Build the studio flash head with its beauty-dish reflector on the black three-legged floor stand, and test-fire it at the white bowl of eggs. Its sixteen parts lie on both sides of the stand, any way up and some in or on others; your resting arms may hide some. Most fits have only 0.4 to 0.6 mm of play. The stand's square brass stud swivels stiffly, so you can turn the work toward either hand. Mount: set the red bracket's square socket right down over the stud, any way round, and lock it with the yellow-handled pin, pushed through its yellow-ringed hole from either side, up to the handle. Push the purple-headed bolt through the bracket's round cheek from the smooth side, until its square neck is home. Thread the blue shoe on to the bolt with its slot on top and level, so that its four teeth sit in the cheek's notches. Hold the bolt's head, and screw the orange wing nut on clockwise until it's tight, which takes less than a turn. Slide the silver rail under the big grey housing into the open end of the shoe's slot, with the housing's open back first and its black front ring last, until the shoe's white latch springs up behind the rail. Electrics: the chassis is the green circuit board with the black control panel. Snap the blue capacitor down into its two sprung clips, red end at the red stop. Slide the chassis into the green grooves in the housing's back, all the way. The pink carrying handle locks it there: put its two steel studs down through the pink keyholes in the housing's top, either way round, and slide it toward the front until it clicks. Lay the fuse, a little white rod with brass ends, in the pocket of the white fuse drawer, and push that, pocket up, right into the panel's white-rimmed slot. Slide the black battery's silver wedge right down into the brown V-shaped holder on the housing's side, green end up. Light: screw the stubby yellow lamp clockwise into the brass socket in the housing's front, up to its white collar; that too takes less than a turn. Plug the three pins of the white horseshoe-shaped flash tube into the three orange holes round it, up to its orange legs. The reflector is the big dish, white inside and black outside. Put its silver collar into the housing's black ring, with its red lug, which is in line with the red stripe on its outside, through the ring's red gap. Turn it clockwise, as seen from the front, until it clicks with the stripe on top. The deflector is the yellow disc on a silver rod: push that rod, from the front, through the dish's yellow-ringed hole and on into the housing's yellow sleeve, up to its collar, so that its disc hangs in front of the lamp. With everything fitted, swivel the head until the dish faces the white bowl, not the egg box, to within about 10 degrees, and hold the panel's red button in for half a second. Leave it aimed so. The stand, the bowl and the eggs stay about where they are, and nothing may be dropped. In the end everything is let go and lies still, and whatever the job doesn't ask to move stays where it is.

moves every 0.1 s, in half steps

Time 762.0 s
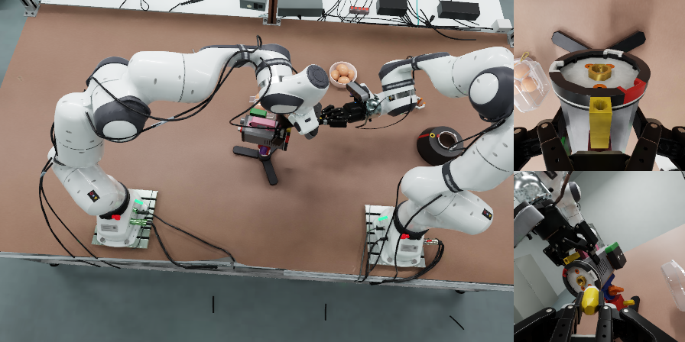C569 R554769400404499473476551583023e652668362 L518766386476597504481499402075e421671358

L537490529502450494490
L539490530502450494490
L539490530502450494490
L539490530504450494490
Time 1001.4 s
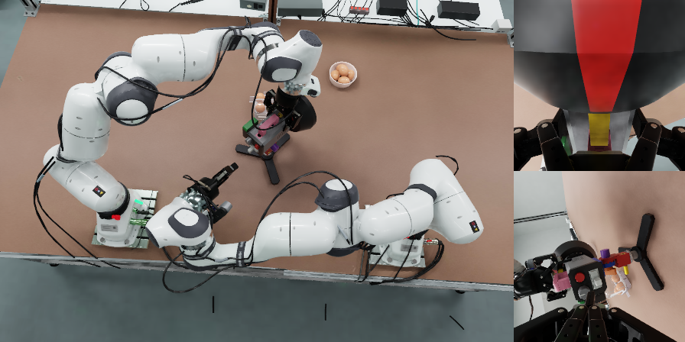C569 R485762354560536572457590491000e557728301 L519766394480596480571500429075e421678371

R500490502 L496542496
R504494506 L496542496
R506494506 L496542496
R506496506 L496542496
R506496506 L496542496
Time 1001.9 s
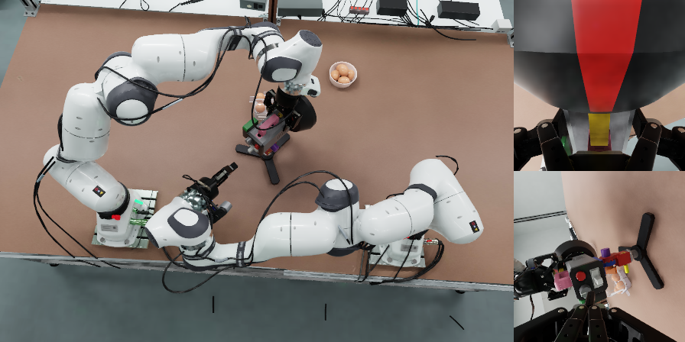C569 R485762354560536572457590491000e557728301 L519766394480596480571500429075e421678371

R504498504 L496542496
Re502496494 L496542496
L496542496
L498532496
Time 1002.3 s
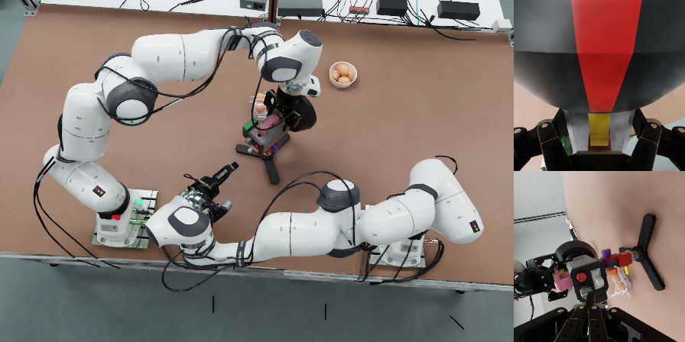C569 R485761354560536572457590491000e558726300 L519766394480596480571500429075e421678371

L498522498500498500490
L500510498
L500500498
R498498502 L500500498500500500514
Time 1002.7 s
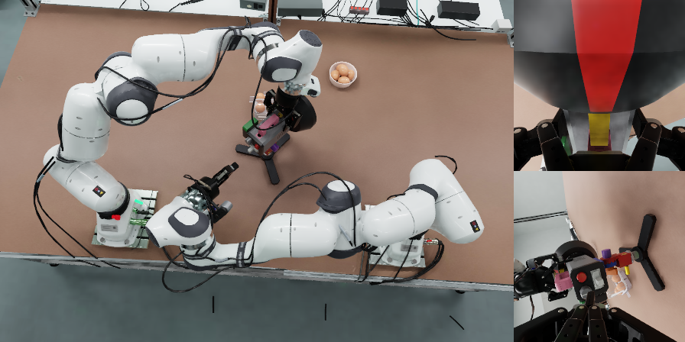C569 R485761354560536572458590491000e558726300 L519766394480596480571500429075e421678371

L500500498500500500514
L500500498500500500514
L500500498500500500511
hold
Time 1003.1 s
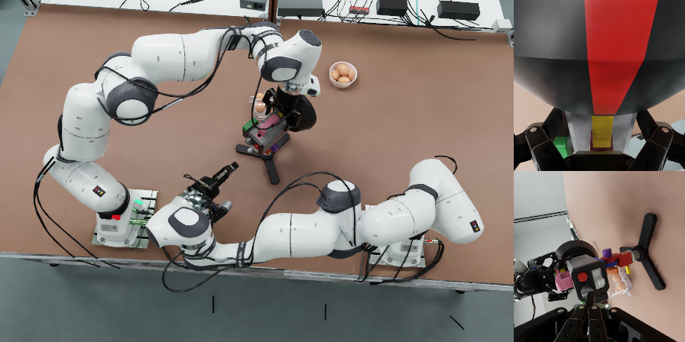C569 R485761354560535572458590491000e558726300 L519766395480596480571500430088e421679371

L502498494
L502498494
L502498494
L502498496
hold
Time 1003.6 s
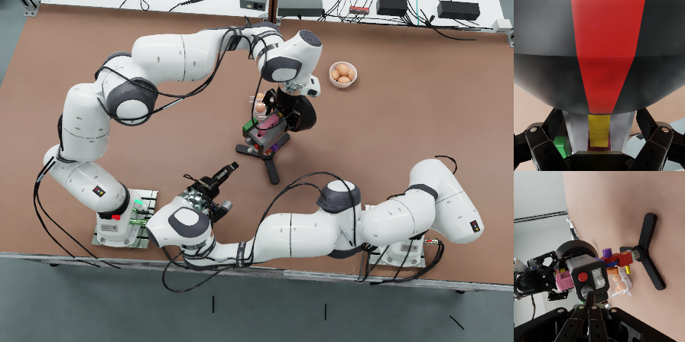C569 R485761354560535572458590491000e558726300 L519766394480596480571499429088e421679371

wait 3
L500496502
L500494502
L502484504
L504476506
L508456510
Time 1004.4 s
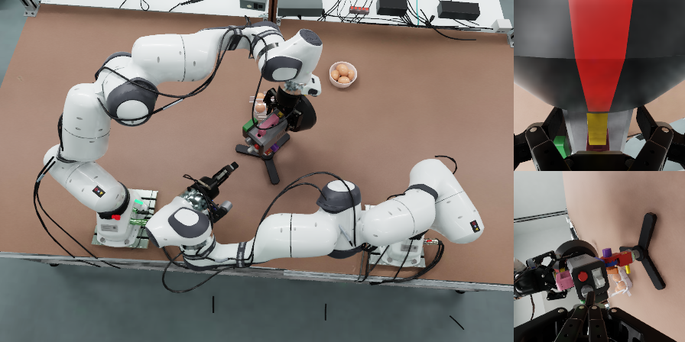C569 R485761354559535572457590491000e558726300 L520765395481596480571499429088e422679371

L508440512
L509422514
L513412515
L515408517
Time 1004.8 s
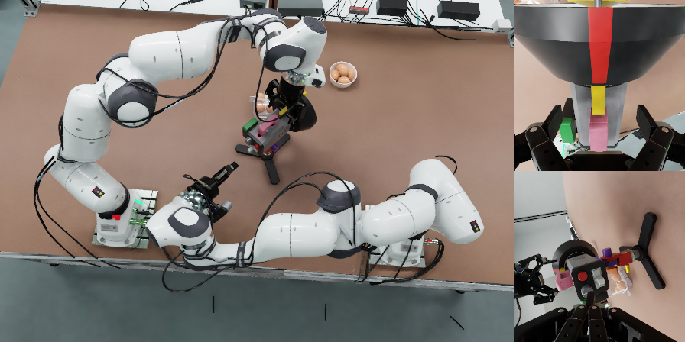C569 R485761354559535572457590491000e558726300 L522754396482596481571500429088e423679369

L519410519
L521428519
L521448521
L519476521
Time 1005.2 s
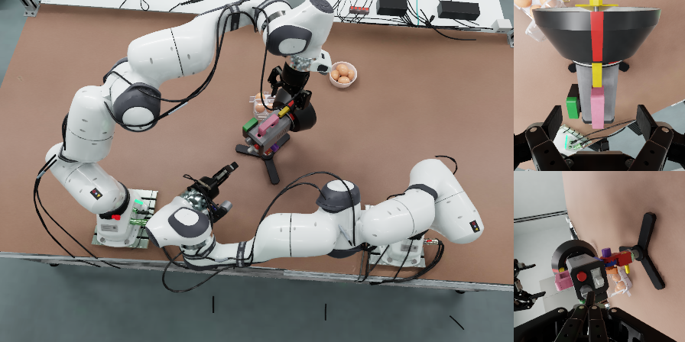C569 R485761354560535572457590491000e558726300 L523740397482597481570499429088e426681368

L515494521
L509508520
L503514520
L499516518
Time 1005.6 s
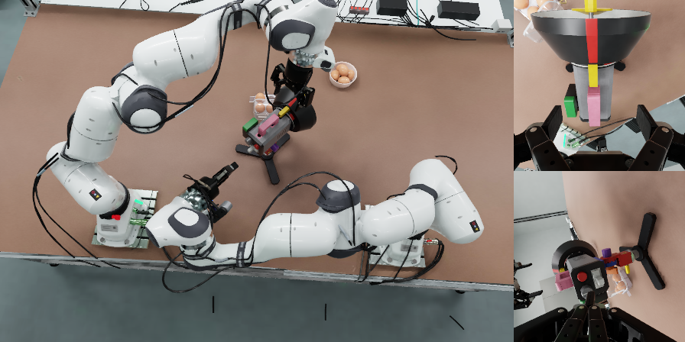C569 R485761354560535572457590491000e558726300 L525738397483596479571497429088e429684369

L497514518
L495512518
L495512518
L499512514
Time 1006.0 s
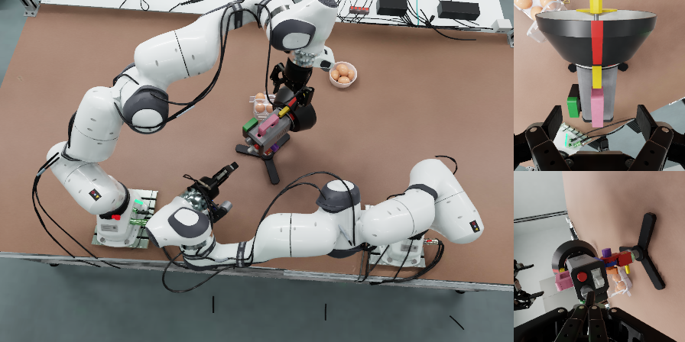C569 R485761354560535572457590491000e558726300 L525739399481596480571499429088e430686369

L502508510
L502504504
hold
L500496496
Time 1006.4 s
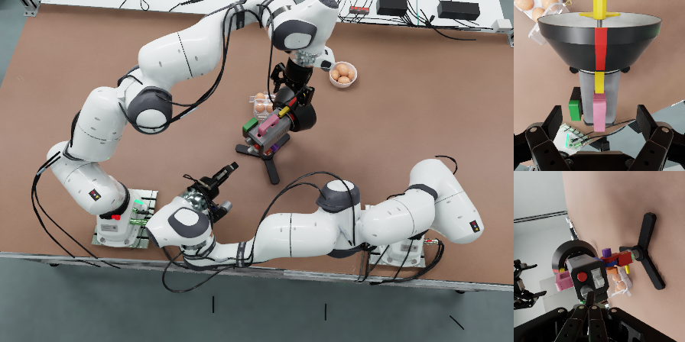C569 R485761354560535572457590491000e558726300 L525741400480596480571500429088e431688370

L498494496
L498496498
L496498500
L496498500
L496500500
L496500500
L496500500
L496500500
L496500500
L496500500
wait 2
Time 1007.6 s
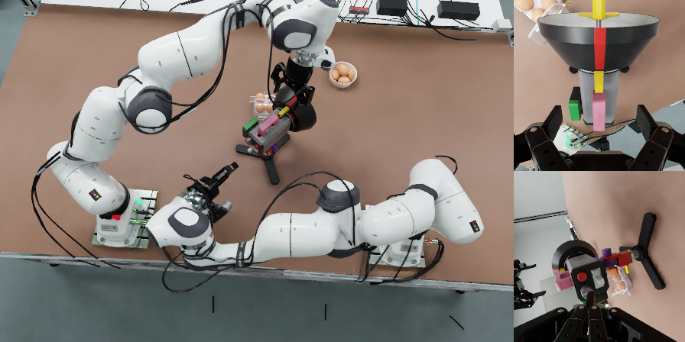C569 R485761354560535572457590491000e558726300 L525740400481596480571499429088e431688370

L498500496
L498498496
hold
hold
hold
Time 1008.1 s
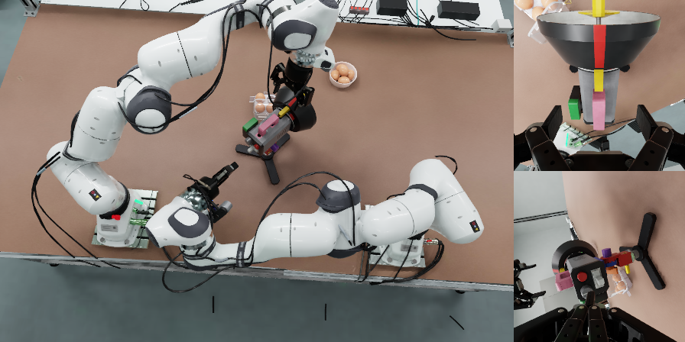C569 R485761354560535572457590491000e558726300 L525740399480596480571500429088e431687370

hold
hold
hold
L504502500
L504502500
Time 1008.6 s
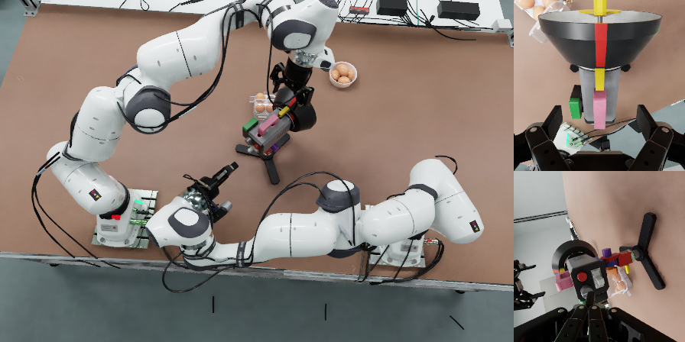C569 R485761354560535572457590491000e558726300 L524740399480596480571500429088e431687370

R498496498500500500540 L504502502
R494492494500500500540 L504502502
R492488492500500500540e491538532
R486488491500500500540
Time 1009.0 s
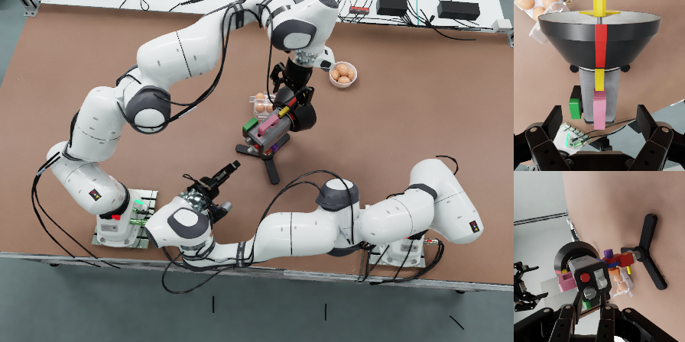C569 R485760353560535572457590492033e557728302 L525740400480596480571500429088e431687370

R486492493500494502540
R488496494500494500540
R490498496500494498527
R494500498500496498515
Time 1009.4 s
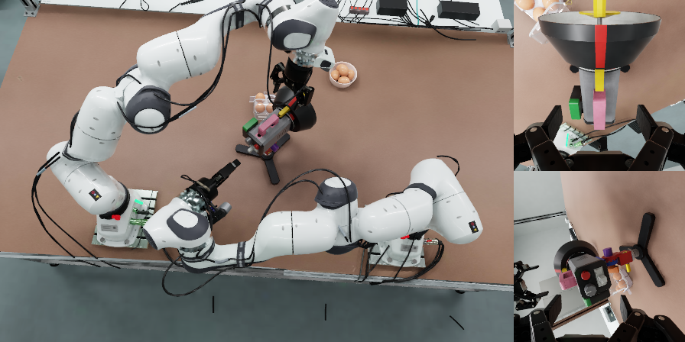C569 R484759352559536572455589492079e557729303 L525740400480596480571500429088e431687370

R494500500
R496500500
R496500500
R496500500
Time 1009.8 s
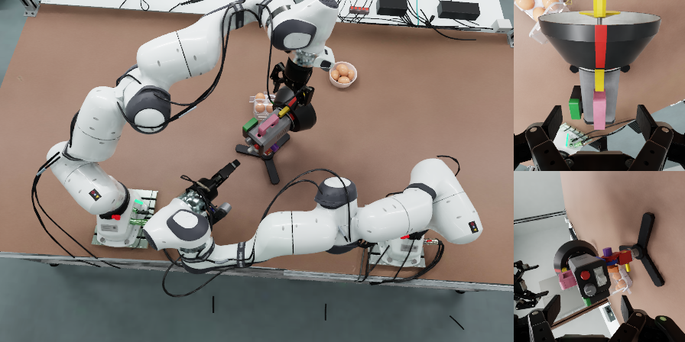C569 R484759352559536572455589491080e557730303 L525740400480596480571500429088e431687370

hold
hold
hold
R500496502
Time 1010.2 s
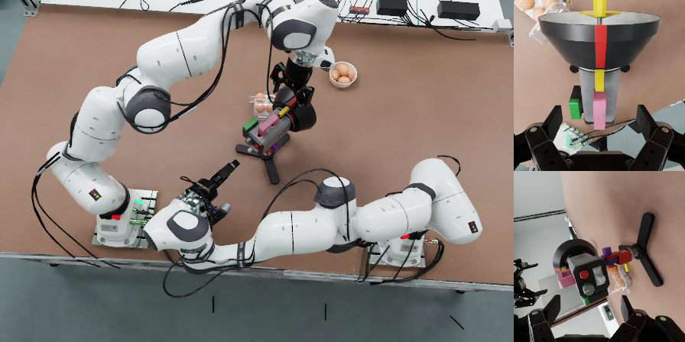C569 R484759352558536573456589490080e557731304 L525740400480596480571500429088e431687370

R500496502
R500496502
hold
hold
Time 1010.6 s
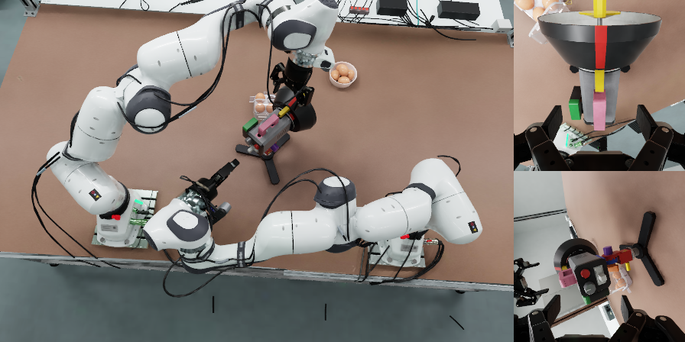C569 R484759352558536573456590491080e557731304 L525740400480596480571500429088e431687370

hold
hold
hold
hold
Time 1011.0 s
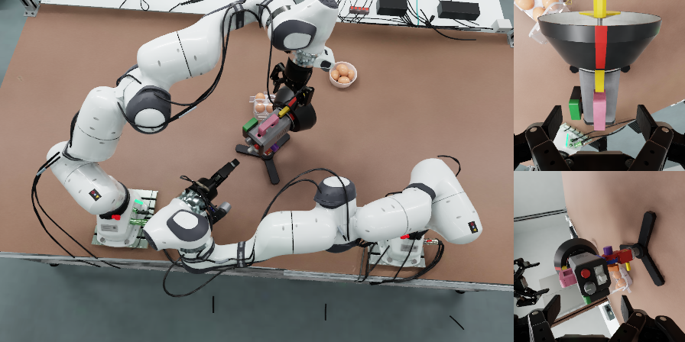C569 R484759353558536573456590491080e557731304 L525740400480596480571500429088e431687370

hold
hold
hold
hold
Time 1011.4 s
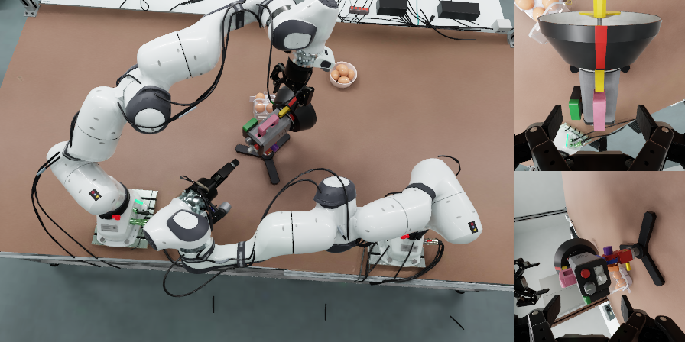C569 R484759353558536573456590491080e557731304 L525740400480596480571500429088e431687370

hold
hold
hold
hold
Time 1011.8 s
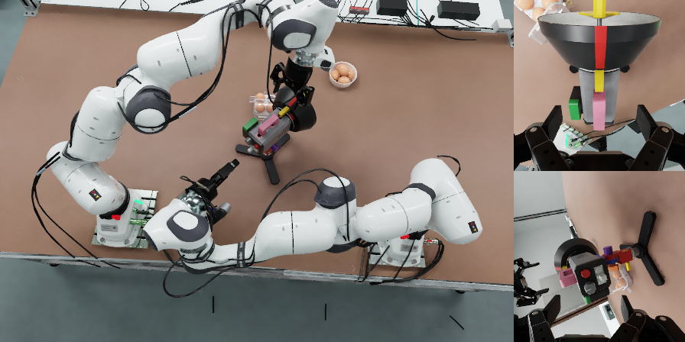C569 R484759352558536573456590491080e557731304 L525740400481596480571500429088e431687370

done
